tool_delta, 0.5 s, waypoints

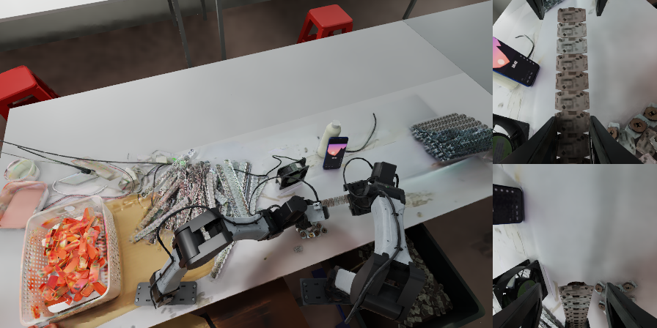R 353 835 374, -6 91 41, 24 41 -88, 58. L 238 878 359, 76 46 46, 26 44 -86, 30. Camera 974, -1 85 53, 100 1 0

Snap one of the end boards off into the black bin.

R501501505497499501499 L499500499501499500471
